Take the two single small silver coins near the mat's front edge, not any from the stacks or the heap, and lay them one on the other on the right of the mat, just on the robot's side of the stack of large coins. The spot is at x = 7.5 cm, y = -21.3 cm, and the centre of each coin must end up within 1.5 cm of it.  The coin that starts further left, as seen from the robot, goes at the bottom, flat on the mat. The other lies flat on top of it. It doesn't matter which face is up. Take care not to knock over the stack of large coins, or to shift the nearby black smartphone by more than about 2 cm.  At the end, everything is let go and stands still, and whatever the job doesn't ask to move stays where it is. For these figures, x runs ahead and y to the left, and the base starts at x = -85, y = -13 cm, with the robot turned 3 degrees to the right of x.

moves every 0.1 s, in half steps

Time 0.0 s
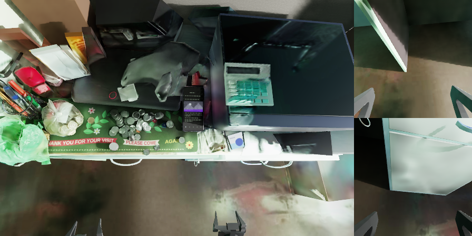C573 R579709197510563577598481503089e573676046 L427707193489562578599514503089e442676042 E500533

R498496502498496498460 B500500497 E501500
R496490504498492498460
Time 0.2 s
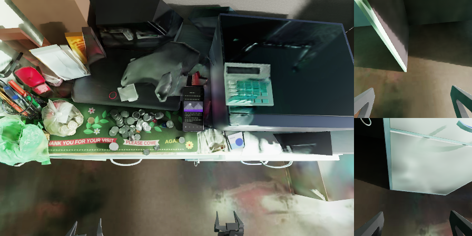C573 R578709196509563577598481505065e574676046 L427707193489562578599514503090e442676042 E500533

R498476508494486494460
R498464512492482492477
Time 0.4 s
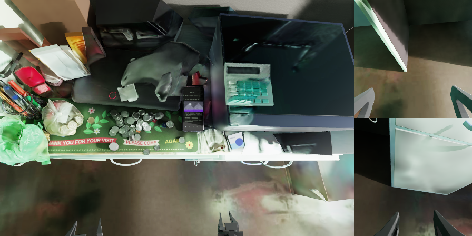C573 R577708196506566575597480511035e578676047 L427707193489562578599514503090e442676042 E500533

R499448522492474488493
R499436528492468486500
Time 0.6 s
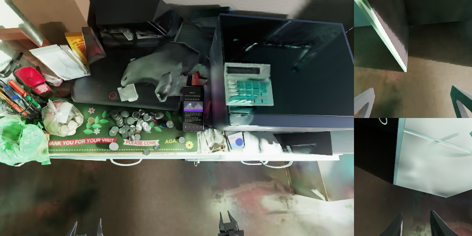C573 R575704197500568573595477521031e586674050 L427707193489562578599514503090e442676042 E500533

R503432528491466484500
R507430528489466482500
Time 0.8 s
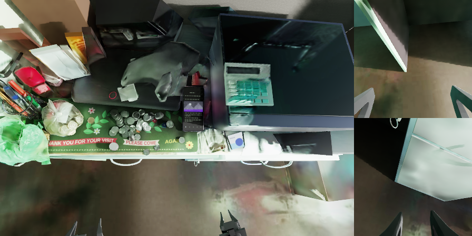C573 R574700199496571571592475530031e593672054 L427707193489562578599514503090e442676042 E500533

R503428528489466482500
R503426530489464480500
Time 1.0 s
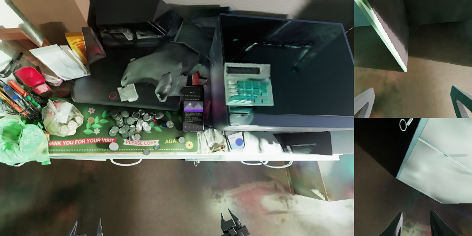C573 R573696200492574567586472542031e603668059 L427707193489562578599514503090e442676042 E500533

R503424530489464480500e600432581
R505420532489464480500e585432583
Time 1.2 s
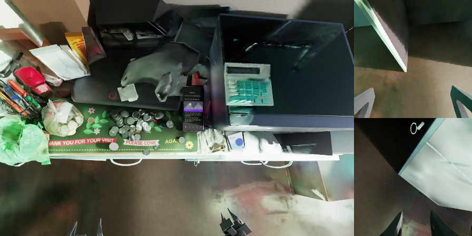C573 R571691202487578561578470555031e612662066 L427707193489562578599514503090e442676042 E500533

R509418536491468482500
R507420534493468484500
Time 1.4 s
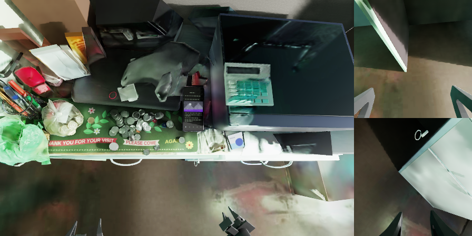C573 R570683204484582555567468567031e620653076 L427707193489562577599514503090e442676042 E500533

R507424530491466484500
R509422532491468482500
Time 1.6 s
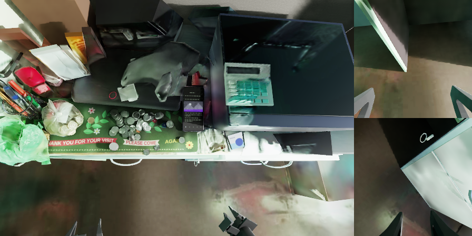C573 R569679206482585550557468575031e626646082 L427707193489562577599514503090e442676042 E500533

R505418534491466482500e543420585
R501414534489462482500e533420587
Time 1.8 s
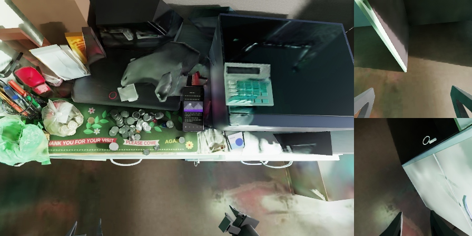C573 R569675207481587546550468580031e629642087 L427707193489562578599514503090e442676042 E500533

R499410536489462482500e525418589
R499408536487460480500e517418591
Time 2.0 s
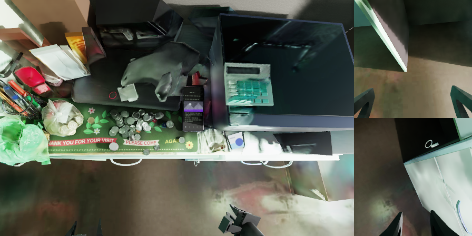C573 R568670209481589541540469586031e630636093 L427707193489562578599514503090e442676042 E500533

R499404536487458480500e507418592
R497400538485456478500e499418592
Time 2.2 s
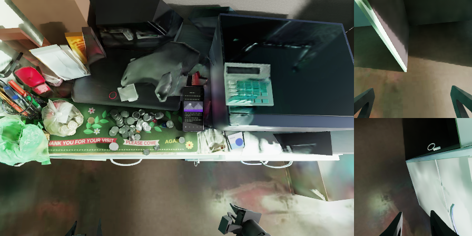C573 R567665211481592534526472592031e631630100 L427707193489562578599514503090e442676042 E500533

R497398538485454478500e491418594
R495396538485452478500e487416594
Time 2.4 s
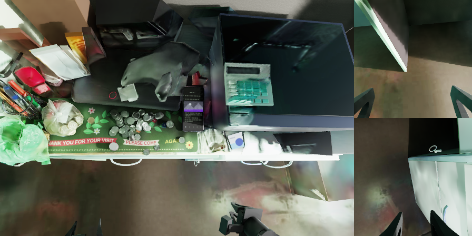C573 R567661212481594529518474595031e631626104 L427707193489562578599514503090e442676042 E500533

R493394538483452477500e481412595
R493392538483450477500e475410593
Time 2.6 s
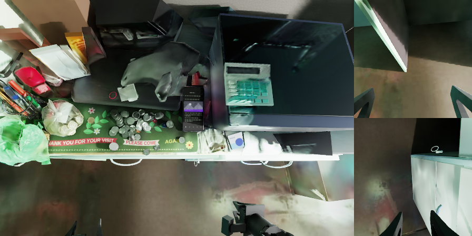C573 R567654214484596522503479598031e630620111 L427707193489562578599514503090e442676042 E500533

R487390538483450475500e469408595
R485388538483448475500e463404593
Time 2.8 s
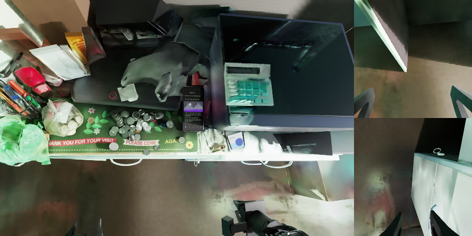C573 R566649216486598515490483598031e628615116 L427707193489562578599514502090e442676042 E500533

R487388538483448475500e461400589
R487388538483448477500e457398587
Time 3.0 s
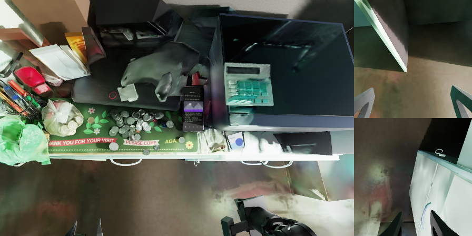C573 R565644218490599510477488597031e625609122 L427707193489562578599514502090e442676042 E500533

R487394536485454480500e460402577
R487402534487460482500e462406567
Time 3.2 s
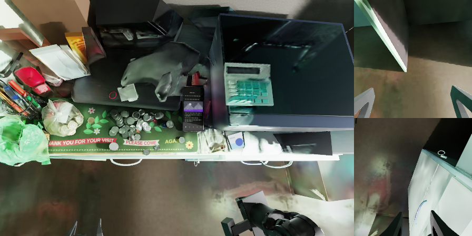C573 R565639220494600504466494594031e623603127 L427707193489562578599514502090e442676042 E500533

R489418528492470486500e472418551
R491434522496478490500e483430535
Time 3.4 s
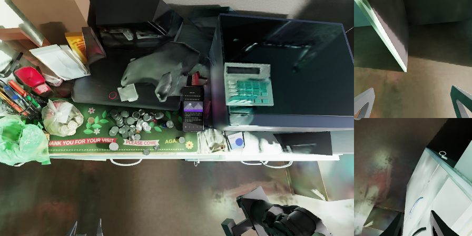C573 R564634222498600501457498590031e621597130 L427707193489562578599514502090e442676042 E500533

R496456512498490496500
R500474506
